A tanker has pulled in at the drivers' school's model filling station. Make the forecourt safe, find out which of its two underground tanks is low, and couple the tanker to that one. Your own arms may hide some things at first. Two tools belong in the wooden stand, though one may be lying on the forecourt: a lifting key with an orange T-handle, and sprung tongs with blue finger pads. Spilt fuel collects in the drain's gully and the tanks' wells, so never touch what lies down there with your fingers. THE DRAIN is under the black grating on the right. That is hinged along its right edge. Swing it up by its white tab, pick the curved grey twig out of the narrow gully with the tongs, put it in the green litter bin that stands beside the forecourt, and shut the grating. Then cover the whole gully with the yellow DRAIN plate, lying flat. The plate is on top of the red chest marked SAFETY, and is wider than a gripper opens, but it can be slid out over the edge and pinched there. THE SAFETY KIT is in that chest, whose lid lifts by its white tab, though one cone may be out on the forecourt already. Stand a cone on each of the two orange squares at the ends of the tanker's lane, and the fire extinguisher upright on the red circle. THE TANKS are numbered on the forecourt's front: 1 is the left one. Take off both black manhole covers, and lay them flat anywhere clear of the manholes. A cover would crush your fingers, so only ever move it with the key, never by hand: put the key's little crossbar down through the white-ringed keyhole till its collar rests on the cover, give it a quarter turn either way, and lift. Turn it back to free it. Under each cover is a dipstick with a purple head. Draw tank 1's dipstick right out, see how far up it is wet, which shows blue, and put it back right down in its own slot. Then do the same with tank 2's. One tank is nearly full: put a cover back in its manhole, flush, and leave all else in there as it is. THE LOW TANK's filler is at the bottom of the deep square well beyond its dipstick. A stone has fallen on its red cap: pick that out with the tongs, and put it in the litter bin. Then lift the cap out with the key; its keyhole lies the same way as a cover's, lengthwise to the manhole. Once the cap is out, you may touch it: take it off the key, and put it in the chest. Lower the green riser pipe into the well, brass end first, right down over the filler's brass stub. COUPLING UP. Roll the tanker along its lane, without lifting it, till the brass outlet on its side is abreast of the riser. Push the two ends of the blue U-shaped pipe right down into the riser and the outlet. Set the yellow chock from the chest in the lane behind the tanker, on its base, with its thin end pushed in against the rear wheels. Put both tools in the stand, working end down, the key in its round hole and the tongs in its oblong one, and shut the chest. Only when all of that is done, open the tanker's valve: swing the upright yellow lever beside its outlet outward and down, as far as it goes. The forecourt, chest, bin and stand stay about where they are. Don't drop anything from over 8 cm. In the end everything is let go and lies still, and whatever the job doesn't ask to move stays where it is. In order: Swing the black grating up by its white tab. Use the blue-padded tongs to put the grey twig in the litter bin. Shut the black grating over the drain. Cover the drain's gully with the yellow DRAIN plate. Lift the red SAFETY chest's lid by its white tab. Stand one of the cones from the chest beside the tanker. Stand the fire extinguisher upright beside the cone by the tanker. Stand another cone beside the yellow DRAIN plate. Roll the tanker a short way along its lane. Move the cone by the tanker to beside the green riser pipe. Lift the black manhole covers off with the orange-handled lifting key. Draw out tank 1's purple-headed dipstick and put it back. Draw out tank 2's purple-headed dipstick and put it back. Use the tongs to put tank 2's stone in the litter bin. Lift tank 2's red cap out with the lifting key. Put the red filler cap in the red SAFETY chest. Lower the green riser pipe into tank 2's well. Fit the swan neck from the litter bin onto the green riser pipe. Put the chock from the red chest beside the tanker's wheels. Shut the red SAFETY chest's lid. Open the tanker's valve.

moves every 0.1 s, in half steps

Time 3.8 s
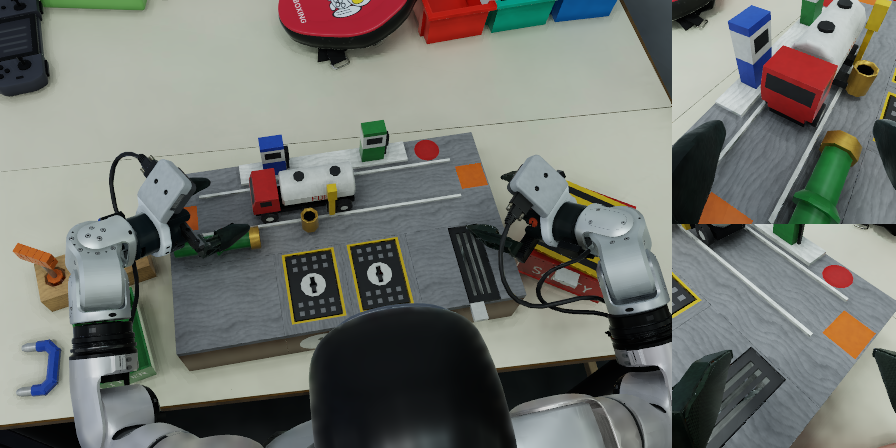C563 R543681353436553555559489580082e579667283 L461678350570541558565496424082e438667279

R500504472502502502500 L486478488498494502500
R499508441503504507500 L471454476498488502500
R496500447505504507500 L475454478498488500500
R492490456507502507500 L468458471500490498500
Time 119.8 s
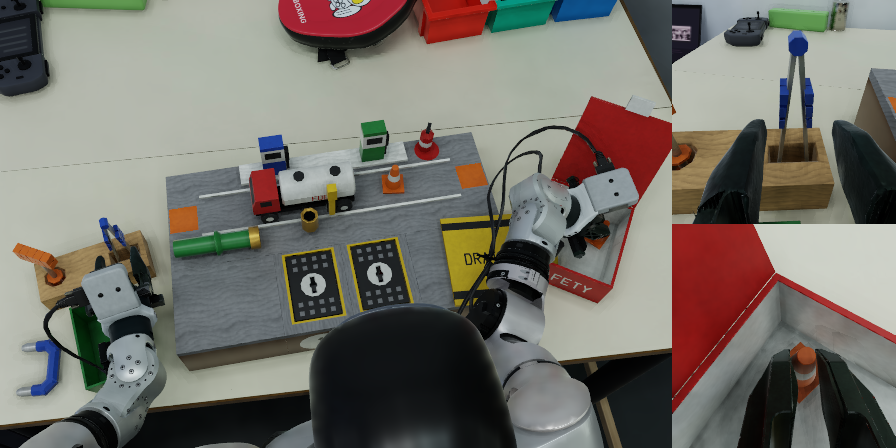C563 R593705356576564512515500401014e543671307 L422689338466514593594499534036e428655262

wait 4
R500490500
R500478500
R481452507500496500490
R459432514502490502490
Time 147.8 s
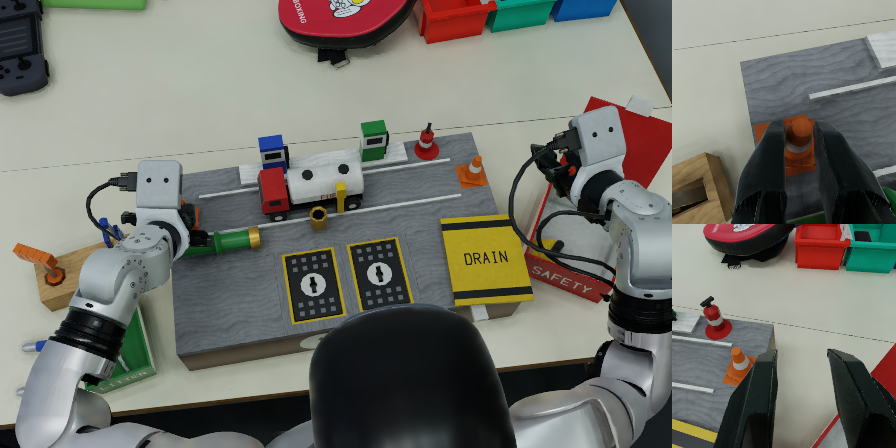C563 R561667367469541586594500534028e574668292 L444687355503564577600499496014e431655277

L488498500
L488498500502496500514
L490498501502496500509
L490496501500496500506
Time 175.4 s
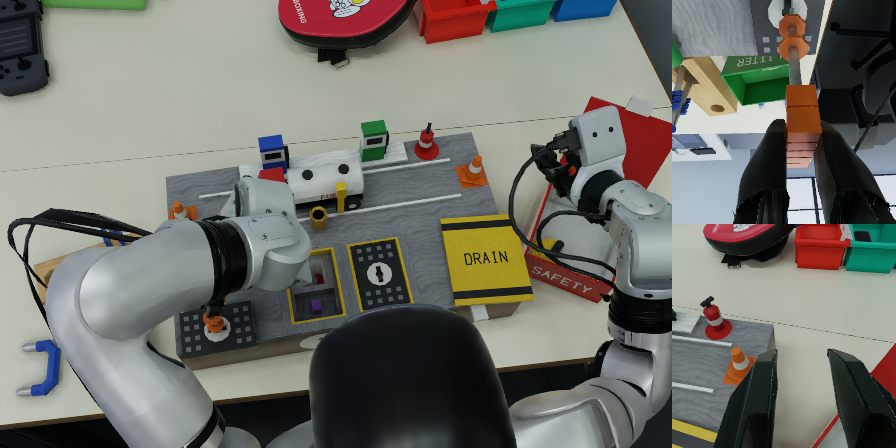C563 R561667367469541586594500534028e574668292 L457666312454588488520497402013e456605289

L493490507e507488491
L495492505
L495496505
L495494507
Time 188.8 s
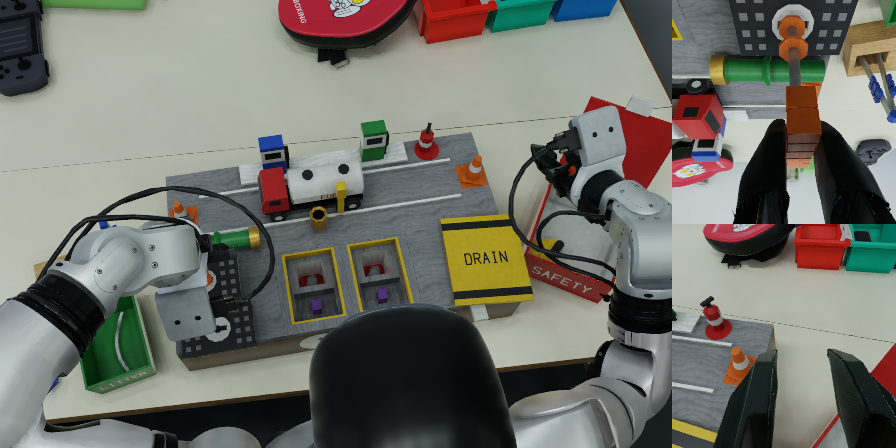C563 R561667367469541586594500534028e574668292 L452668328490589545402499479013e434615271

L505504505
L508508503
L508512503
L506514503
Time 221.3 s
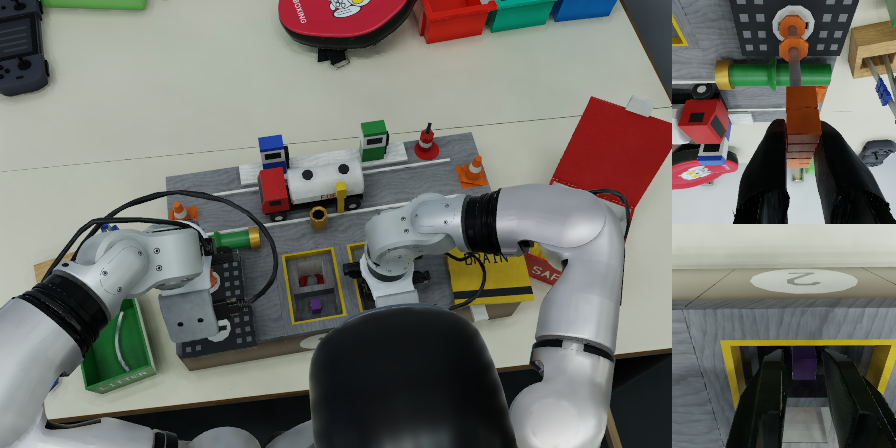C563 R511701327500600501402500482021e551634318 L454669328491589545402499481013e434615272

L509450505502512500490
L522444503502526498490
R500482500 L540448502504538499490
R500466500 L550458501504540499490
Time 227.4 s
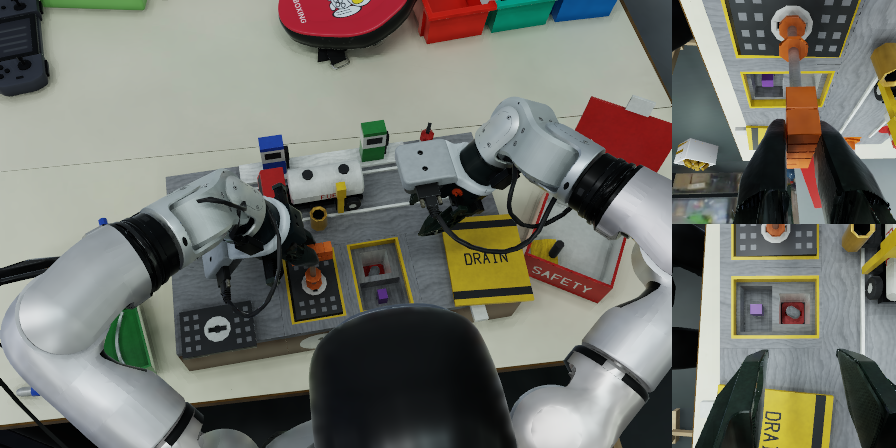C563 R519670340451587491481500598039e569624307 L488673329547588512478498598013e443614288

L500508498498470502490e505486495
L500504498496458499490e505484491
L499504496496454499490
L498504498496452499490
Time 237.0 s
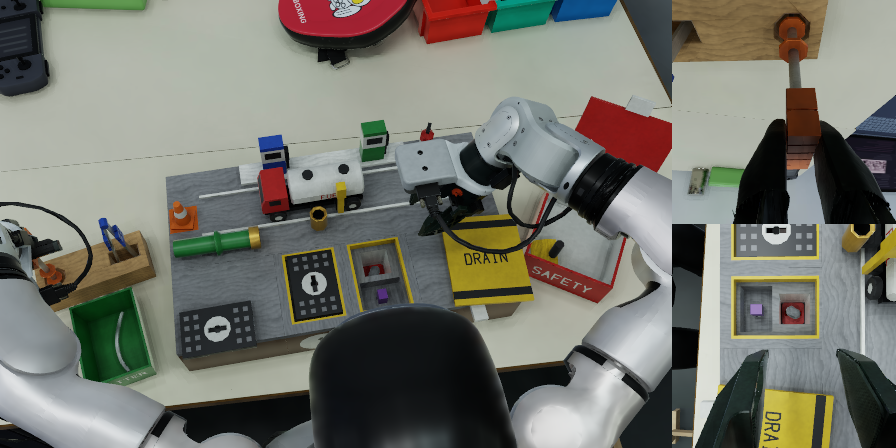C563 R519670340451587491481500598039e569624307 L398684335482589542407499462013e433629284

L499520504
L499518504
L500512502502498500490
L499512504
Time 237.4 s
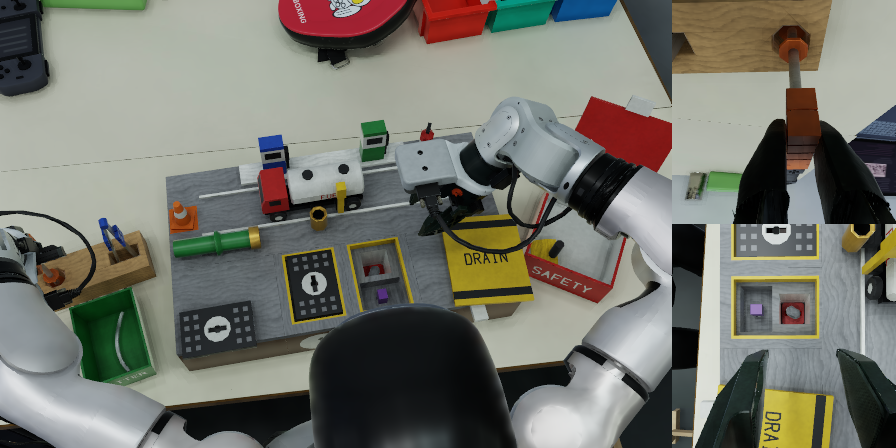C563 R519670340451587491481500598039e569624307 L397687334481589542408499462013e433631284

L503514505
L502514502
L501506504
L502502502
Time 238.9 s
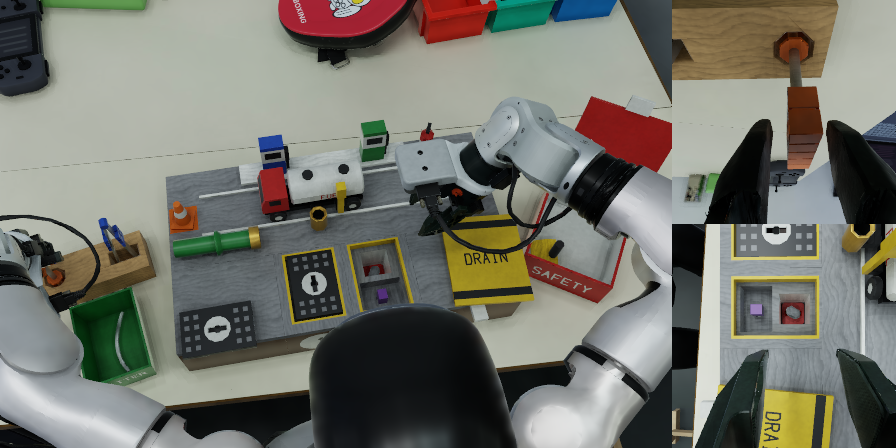C563 R519670340451587491481500598039e569624307 L398689335481588543408499461029e432631283

L506472487
L515466482
L515468480
L523466481
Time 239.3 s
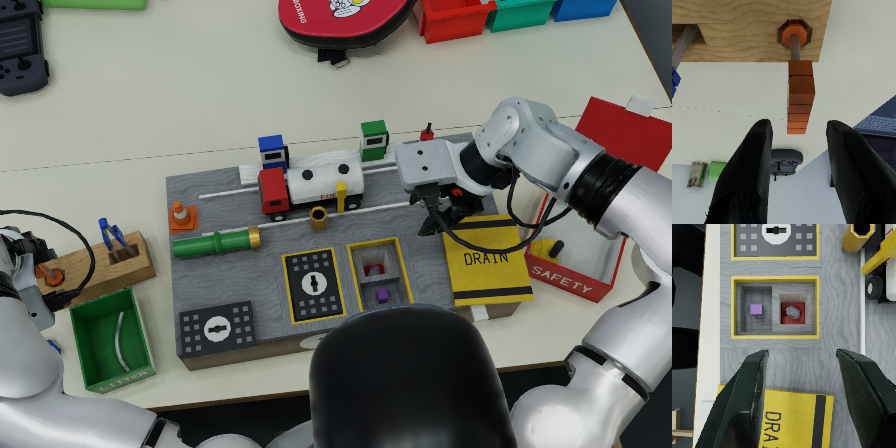C563 R519670340451587491481500598039e569624307 L399682333481588544408500460029e431627278

L531462484
L541466494498504500500
L550472503
L555478512500504498511
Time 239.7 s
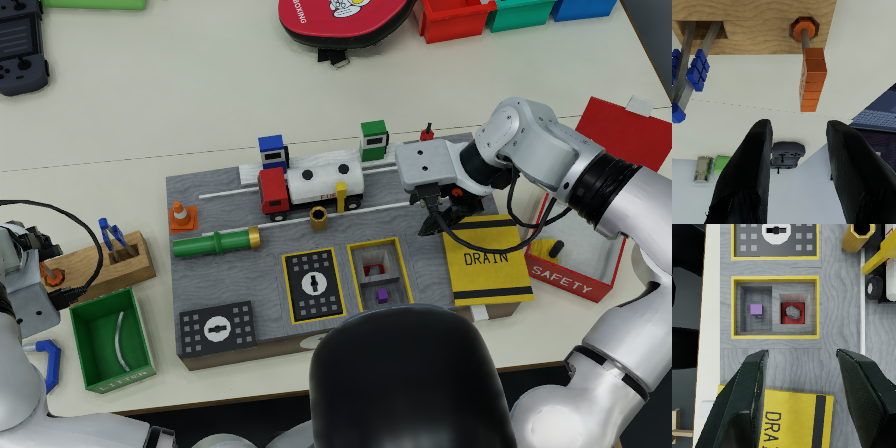C563 R519670340451587491481500598039e569624307 L404676331480588544408499460031e431624274

L555480514500504498511
L552484516500504498506
L548488517
L546492519
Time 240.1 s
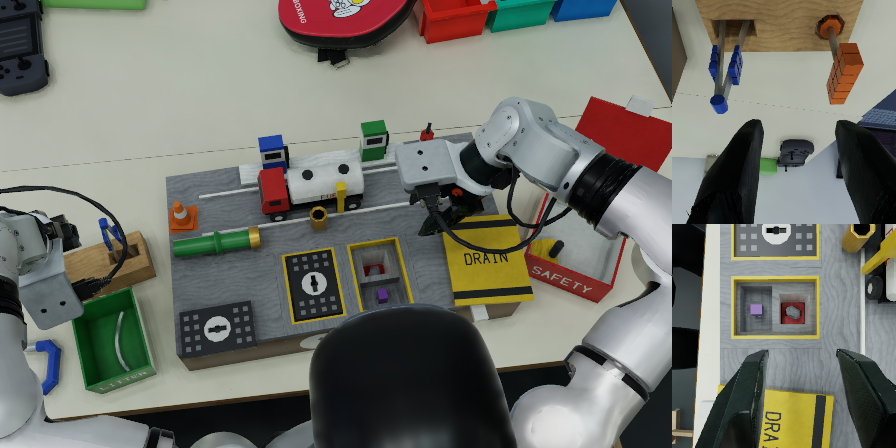C563 R519670340451587491481500598039e569624307 L411674333480588543408498460039e431623273

L546496519
L543500521504504499500
L543504523504504499500
L539510524504504499500
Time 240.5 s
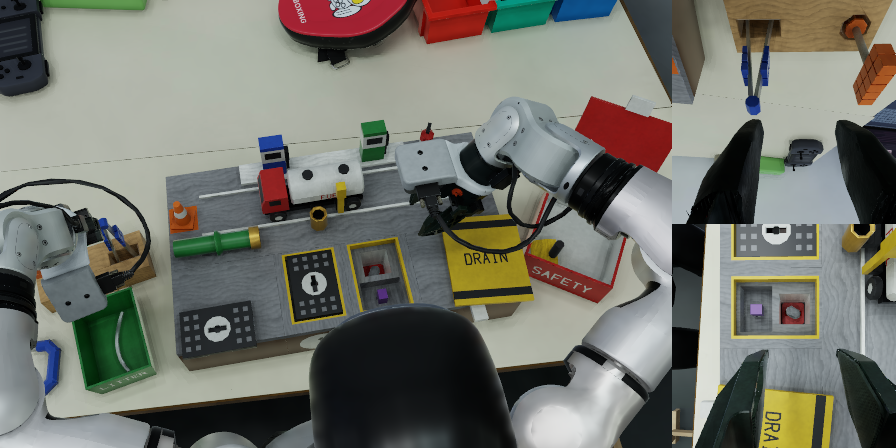C563 R519670340451587491481500598039e569624307 L416675335480588544408499461039e431622274

L535516521
L529522521
L526524518504504499500
L518524515
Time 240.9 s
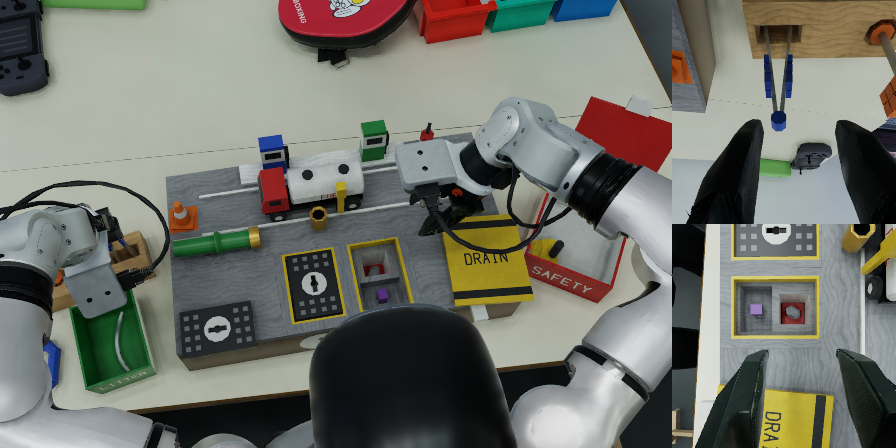C563 R519670340451587491481500598039e569624307 L420679338480587545408499461039e432623276

L514522512
L510518512
L511510510
L509510507
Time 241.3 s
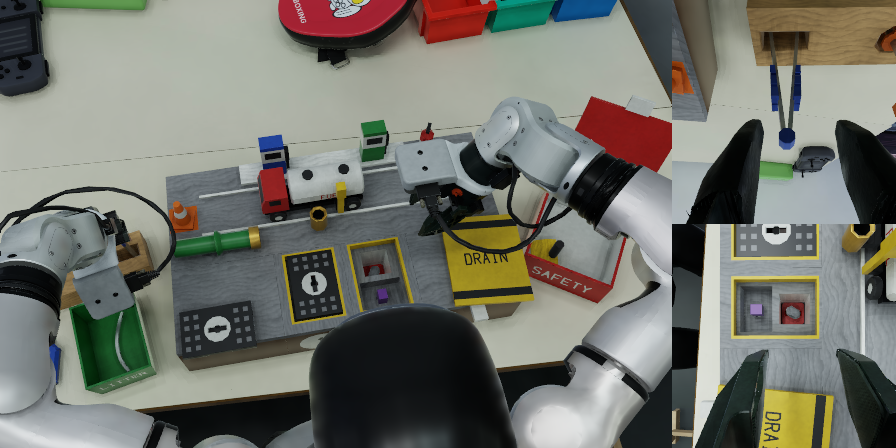C563 R519670340451587491481500598039e569624307 L420682339480587545408499461039e432625277

L507512507
L507514507
L507514507502504500500
L505508507
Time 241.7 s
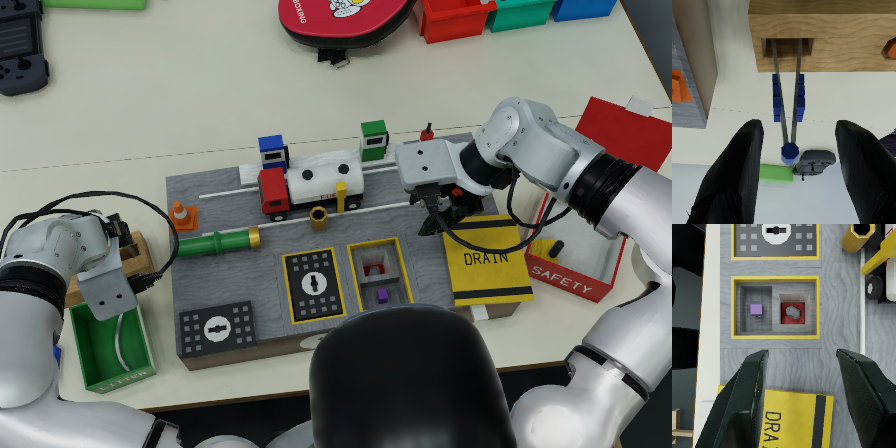C563 R519670340451587491481500598039e569624307 L421685339481587545408500461039e432625278

L505504505
L506500503
L508500503
L508500503
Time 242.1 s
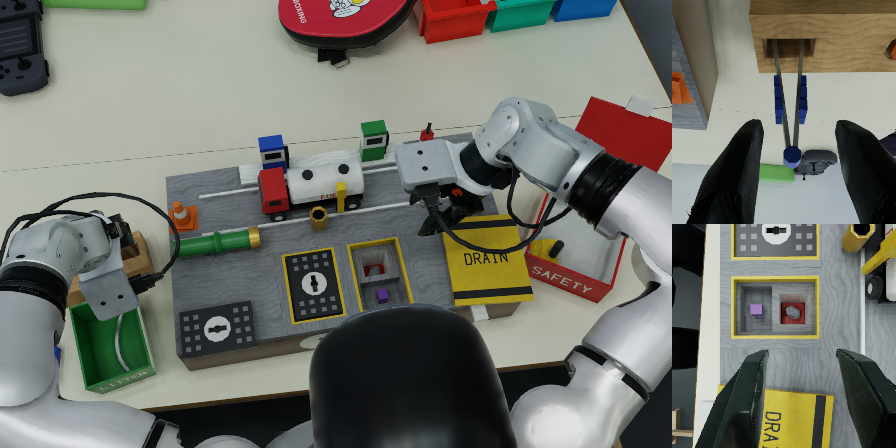C563 R519670340451587491481500598039e569624307 L421685340481587546408500462039e432625278

L506500503
L504500503
L504498503
L504498503
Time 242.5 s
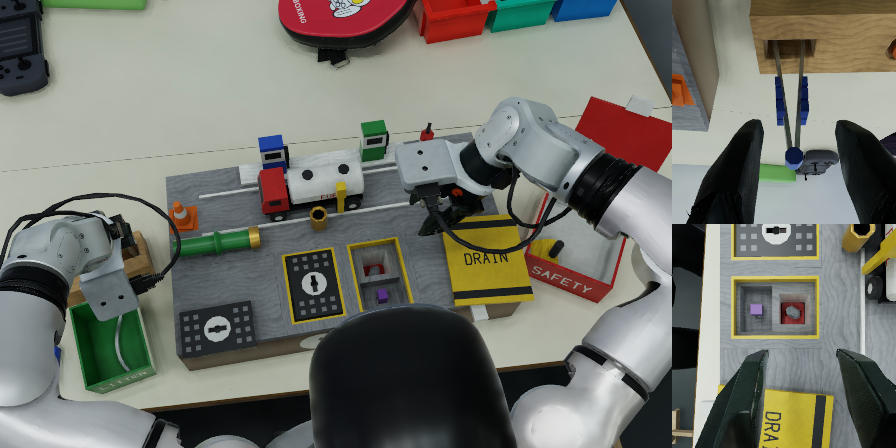C563 R519670340451587491481500598039e569624307 L421685340481587546407500462039e432626278

hold
hold
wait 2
L499512508502504500500
L496524512502508500500
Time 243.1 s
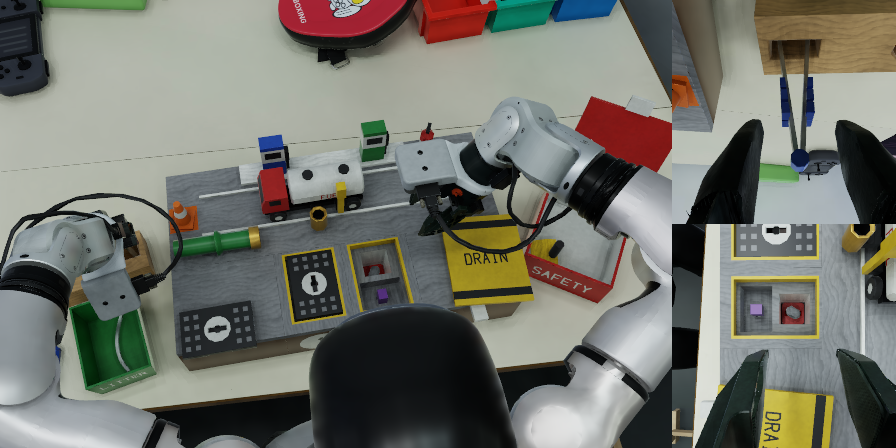C563 R519670340451587491481500598039e569624307 L422686340482587547406500465039e432626279

L494522511502506502500
L488516510
L489516508
L489516506
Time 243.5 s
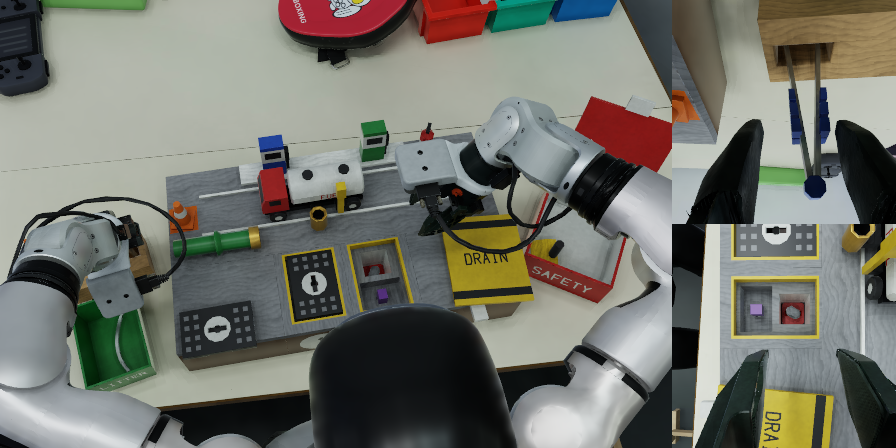C563 R519670340451587491481500598039e569624307 L422690343483586547405500467039e432628282

L489514504
L489514504
L489514506
L489512504
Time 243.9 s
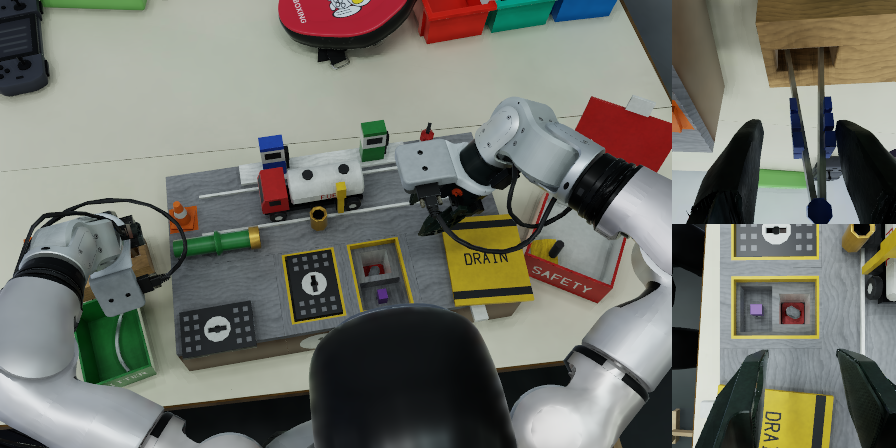C563 R519670340451587491481500598039e569624307 L422692344483586548405500467039e433629283

L490508502
L490504501
L492502499
L492502497500500500479
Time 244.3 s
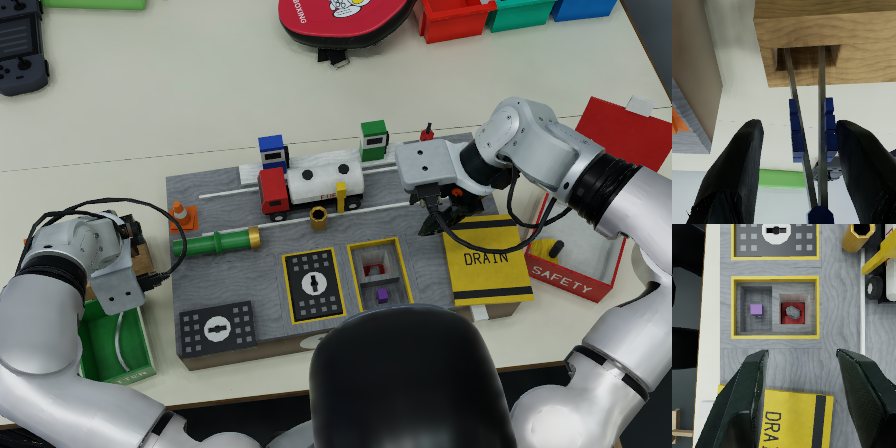C563 R519670340451587491481500598039e569624307 L422693345483586548406500467039e433629284

L492502497498500500479
L492502497498498502488
L493502495
L496502497
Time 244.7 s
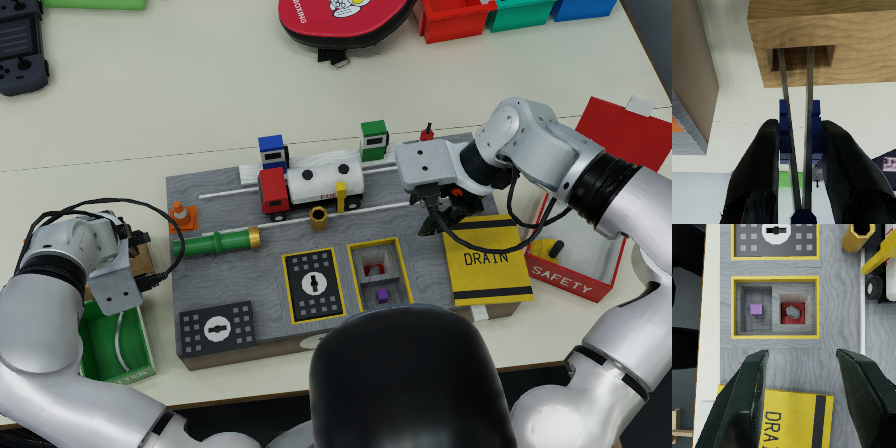C563 R519670340451587491481500598039e569624307 L421693345483586547406499467020e433629284

hold
hold
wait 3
R510500503 L500478498
R519500507 L500458498
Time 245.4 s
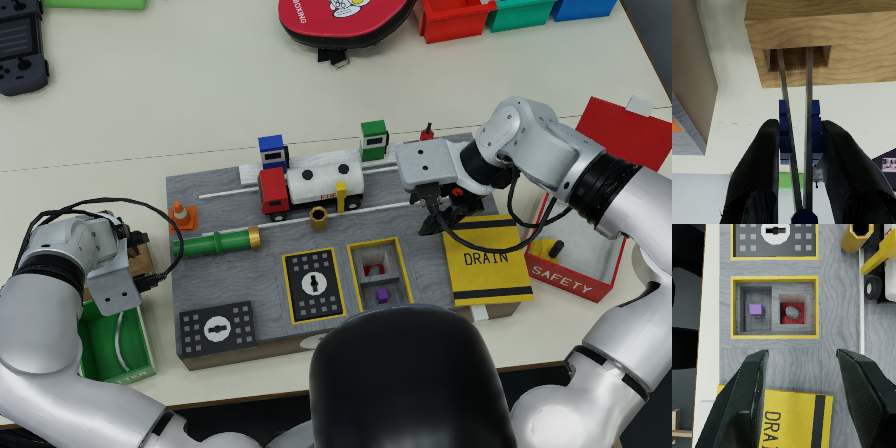C563 R519669340450586491481499598039e569624307 L420691344482587547406499467020e433629284

R527500510 L500440500
R532504513 L502440500
R534506513 L502460500
R532506513 L502480500
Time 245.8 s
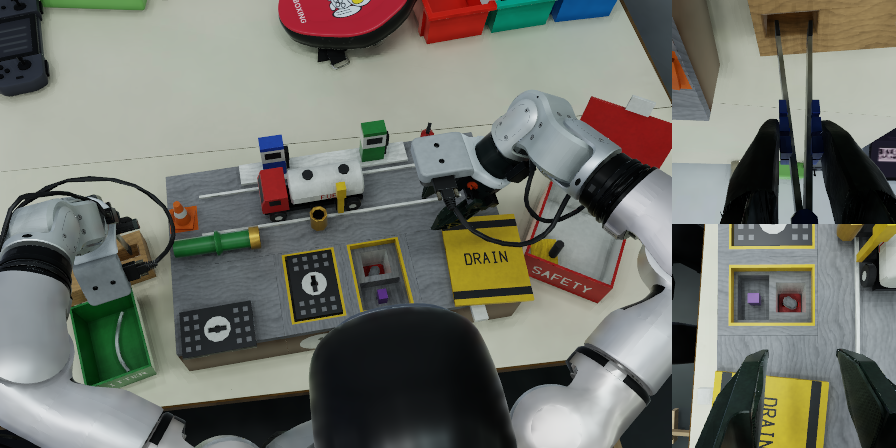C563 R523669341449586491481499598039e570624306 L420683344482587546406498467020e434625282

R531506511 L510464503503504496500
R527506510 L519434505505508497500
R525506508 L521416505504510499500
R519506505 L541430498502510498500
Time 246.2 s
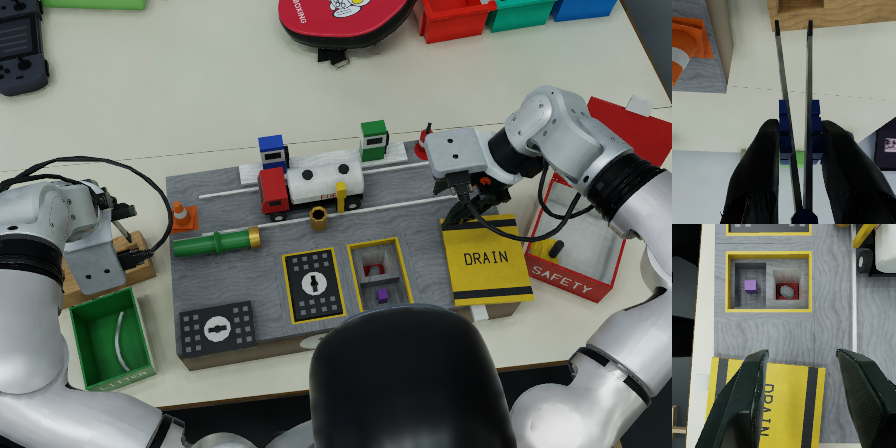C563 R527669343449586491481499598039e571625306 L422673344484586548404499470020e434621281

R514504502 L555442496500510500500
R510506501 L575450497501512496500
R508506501 L555468498500508498500
R508506501 L563476499501508496500
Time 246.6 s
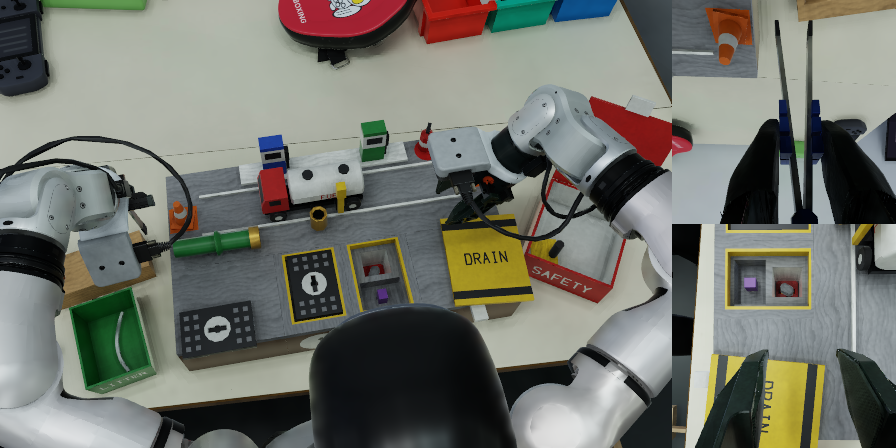C563 R527669343449586491481499598039e571625306 L431666343486587548403498474020e435618279

R508506501 L573476499500510498500
R506504501 L589470501503512496500
R504502501 L566478502503510496500
L569484500503508496500
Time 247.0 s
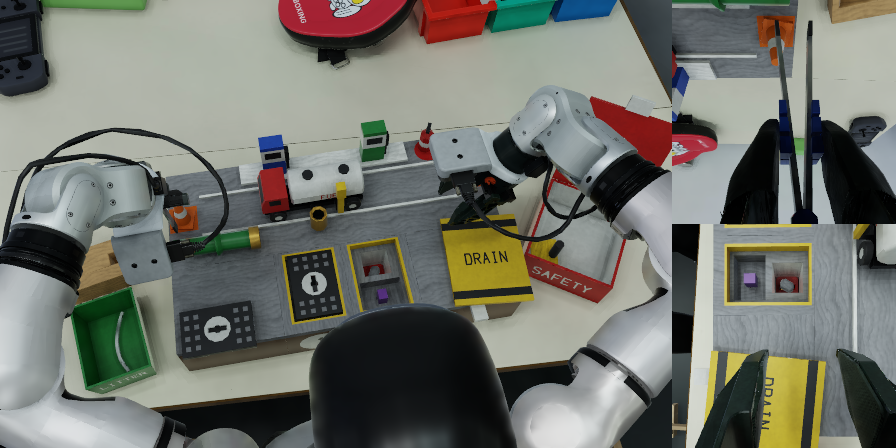C563 R528669343450586491482499598039e571625305 L441663342489587548402499479020e436616279

L575484499502508498500
L595482498503512496500
L567486500503508496500
L565488499503508496500
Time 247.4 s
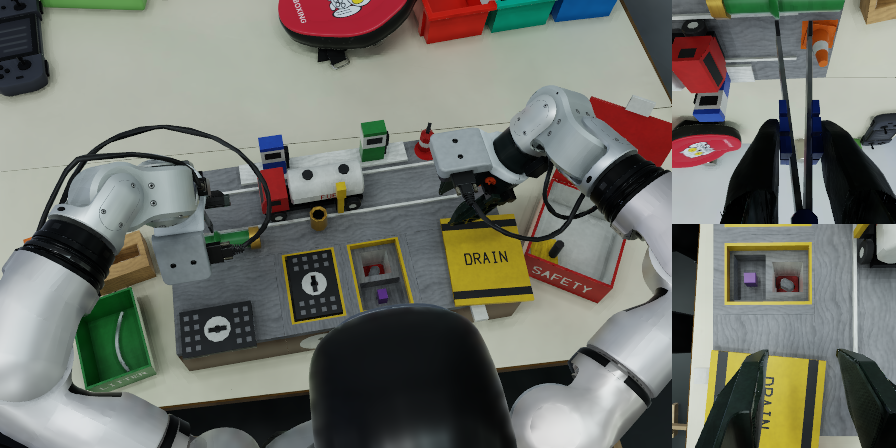C563 R528669343450586491482499598039e571625305 L453661342491587549401499484020e439613280

L573488499503508496500
L583488498503510496500
L583492496503510496500
L587492497503512496500
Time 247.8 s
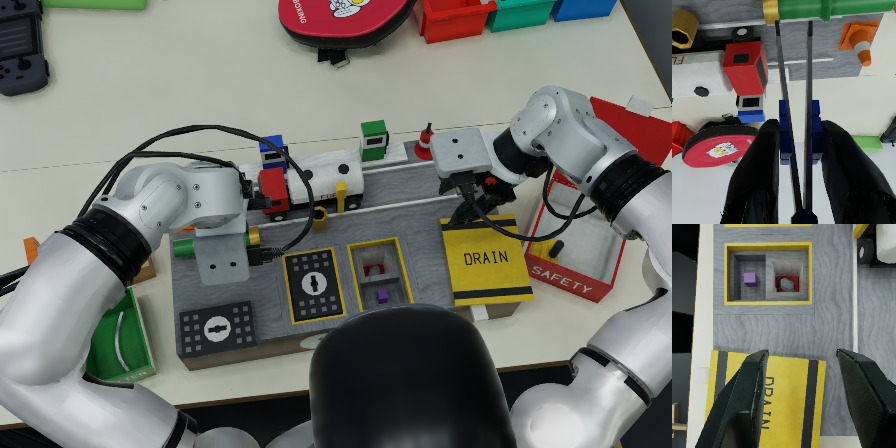C563 R528669343450586491482499598039e571625305 L466660341494587550401499490020e442611283

L569494498503510496500
L569494498503510496500
L573494497503512496500
L581496496502514498500
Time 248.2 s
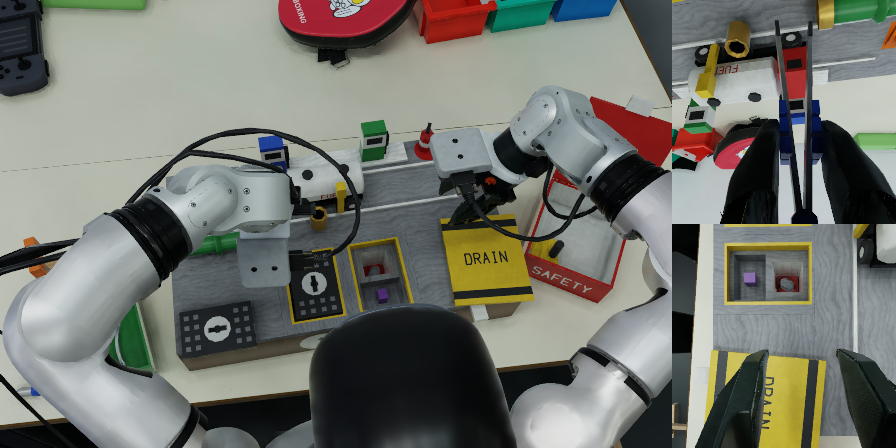C563 R528669343450586491482499598039e571625305 L478660341497587550400498498020e447609287

L578496495503514496500
L569498498503514496500
Re496490497 L567500498503514496500
Re496490497 L561500497503514496500
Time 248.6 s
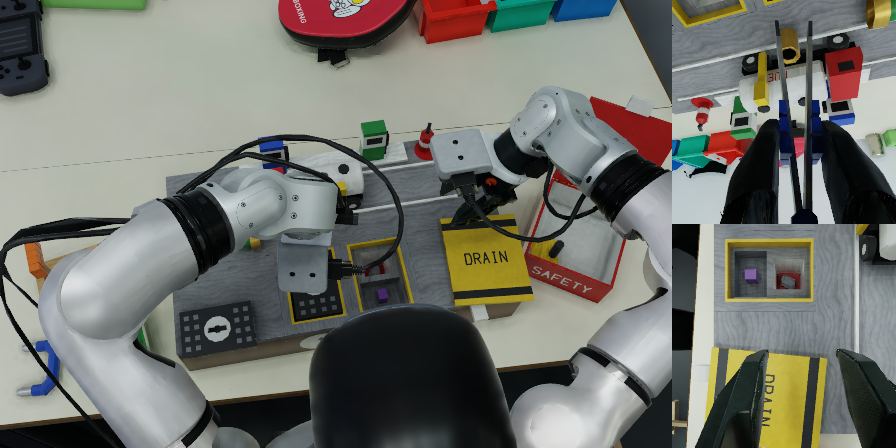C563 R529670343451587491481500598039e571625305 L488661340501587550400497506020e453608291

L557500498503514494500
R492498497 L551500499503514494500
R494496499 L548502501503514494500
R496498499 L542502502503514496500
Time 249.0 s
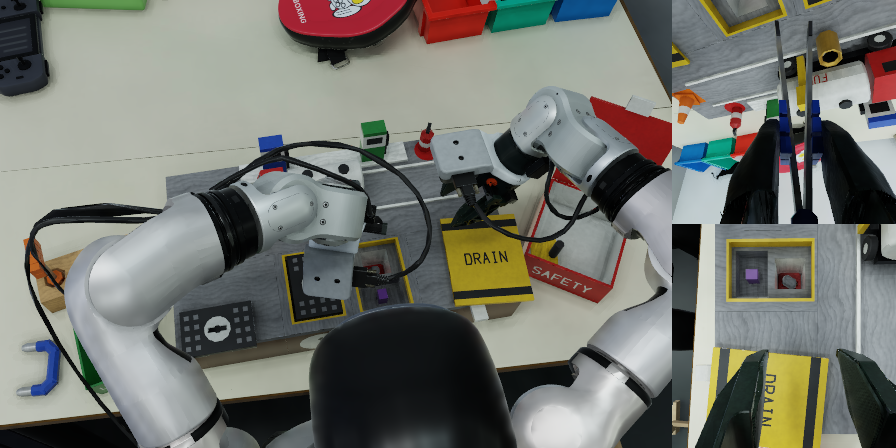C563 R529670343451587491481500598039e571624305 L497663339506587549401499515020e457608293

L538502506505514497500
L538504504504514499500
L536506503504514499500
L534508503505514497500
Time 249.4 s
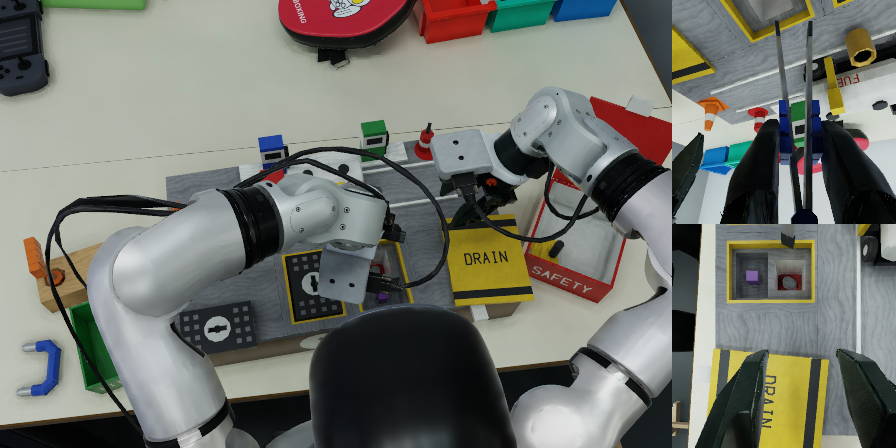C563 R529670343451587490481500598039e571624305 L504665338511587548403499524020e461609296

L532508505505514497500
L528514504505516497500
L521518505505516497500
L513520506505514497500
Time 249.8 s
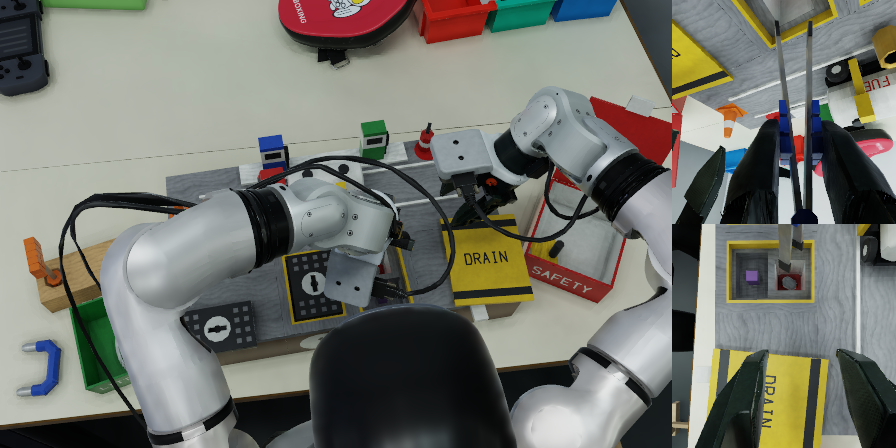C563 R529670343451587491481500598039e571624305 L507669338517586548406500533020e462611298

L510520503504512499500
L504518503502510500500
L504510503502506500500
L504510503
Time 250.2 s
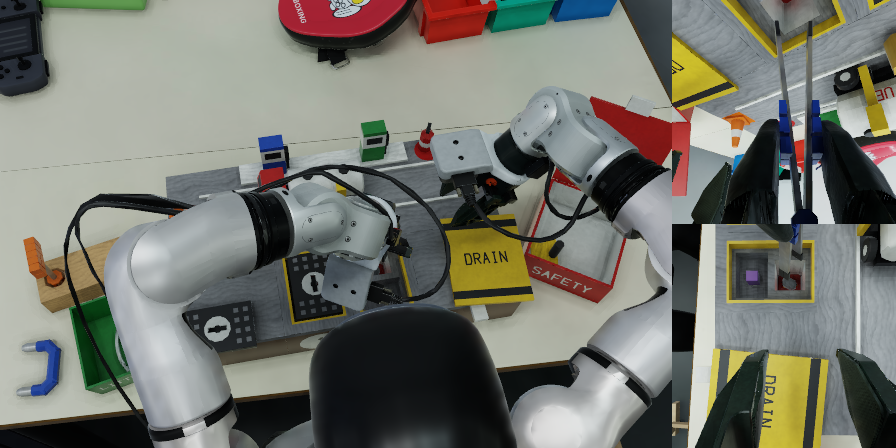C563 R529670343451587491481500598039e571624305 L508672338519586547407500537020e462613299

L504510503
L502514502
L504514503
L504508503
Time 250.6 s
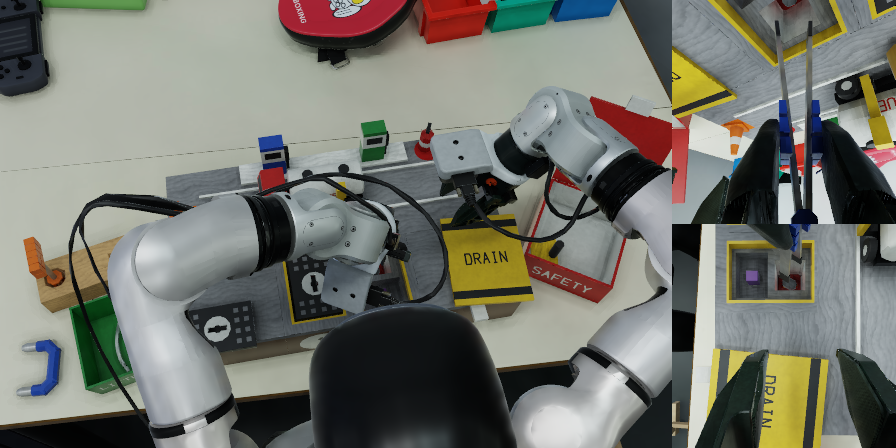C563 R529670343451587491481500598039e571624305 L508675338519586547407500537020e462614300

L504500503
L502498502
L502498502
L504496503
L504496503
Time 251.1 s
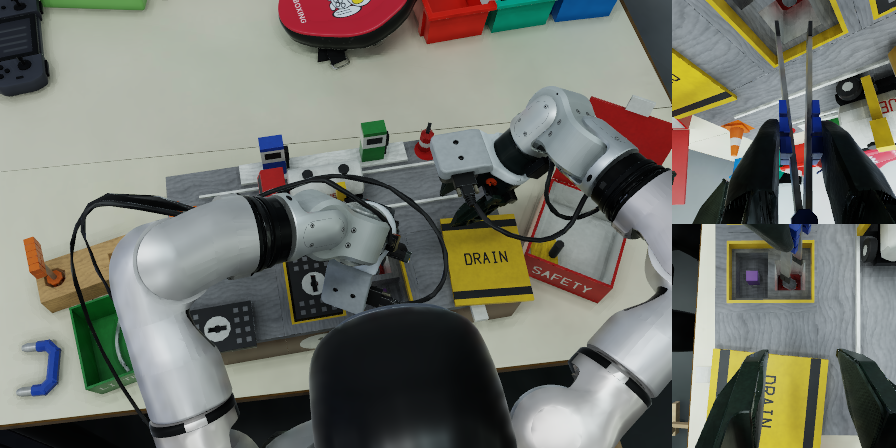C563 R529670343451587491481500598039e571624305 L508675339519586547407500538020e462614300

L504496501
L502496500
hold
hold
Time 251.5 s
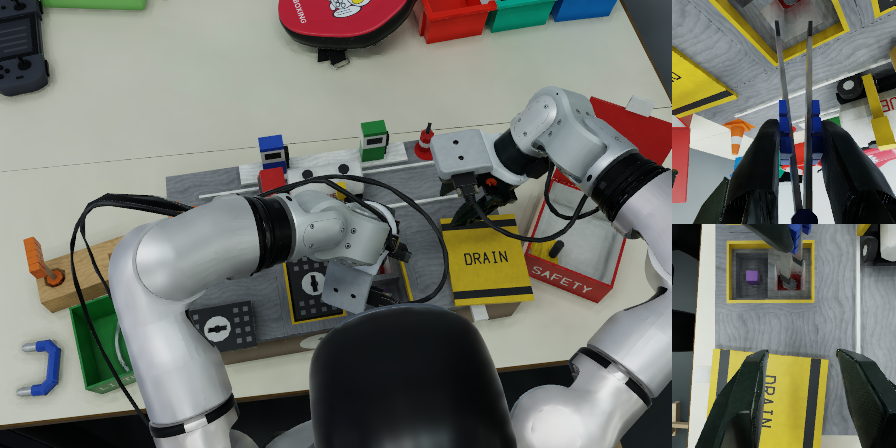C563 R529670343451587491481500598039e571624305 L508675339519586547407500538020e462614300

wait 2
L500506500498500500500
L500512498496500501500
L500522500
L500528500
L498532502
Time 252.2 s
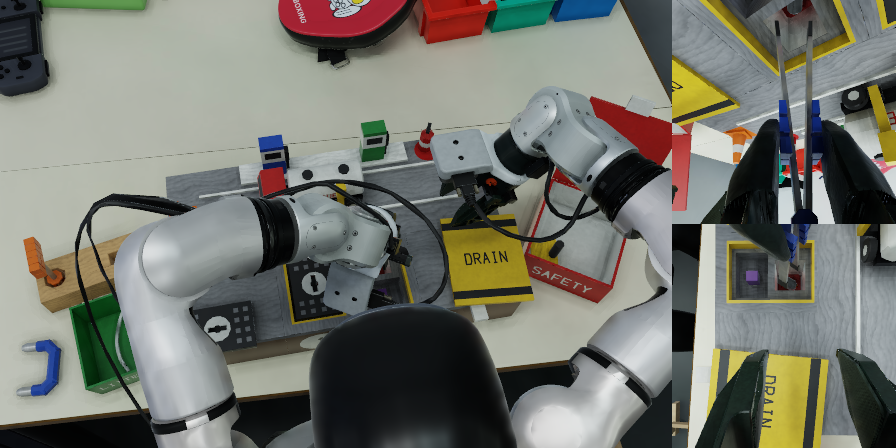C563 R529670343451587491481500598039e571624305 L509678338519587546407501538020e463616301

L498532502
L498534500
L498530500
L498524500
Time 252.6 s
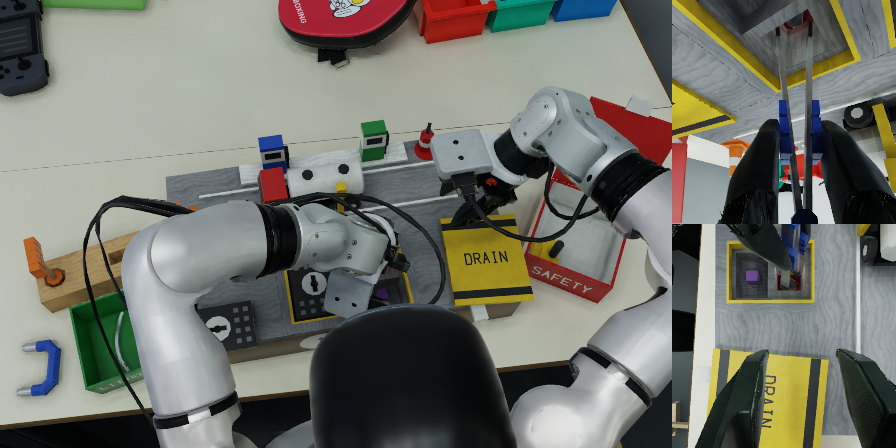C563 R529670343451587491481500598039e571624305 L509683339519587546407501538020e463618302

L498520500
L498520498
L500522498
L500520498
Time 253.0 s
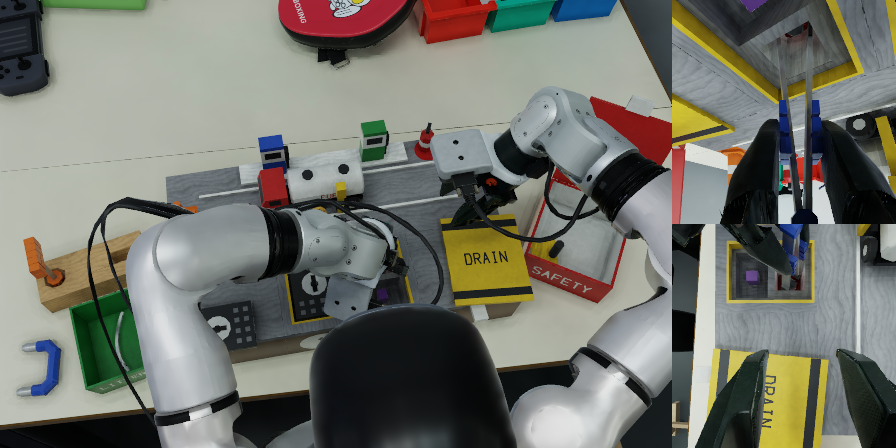C563 R529670343451587491481500598039e571624305 L508685339519586546407501538020e463620303

L500516498
L498512500
L498510500
L498508500
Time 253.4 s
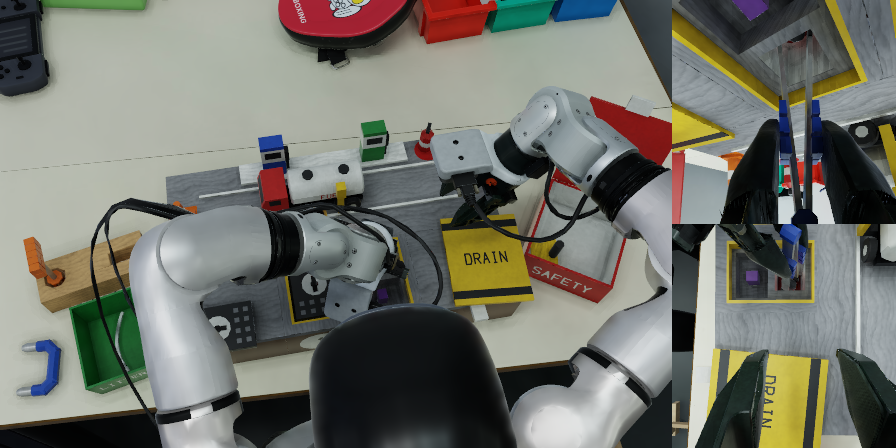C563 R529670343451587491481500598039e571624305 L509687339519587546407501538020e463621304

L498506498498502502487
L498504500500500502487
L498504500500500502490
L498504498500500502490
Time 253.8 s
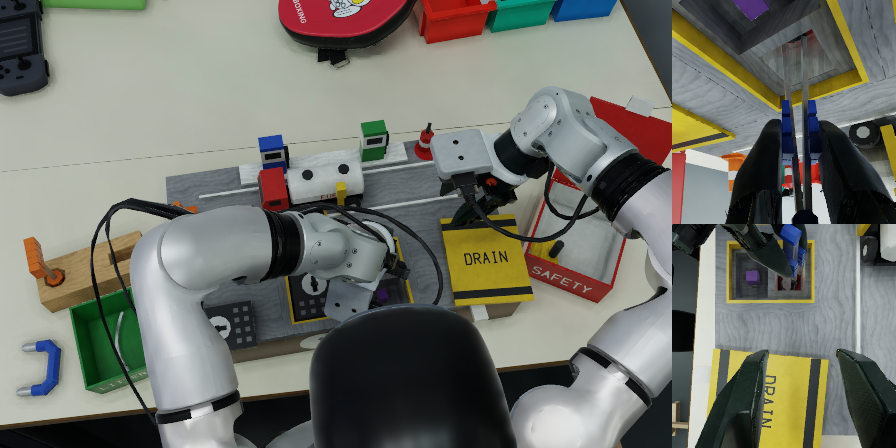C563 R529670343451587491481500598039e571624305 L509687339520586546408501538017e464621304

L498504498498500502490
L498504498
hold
hold
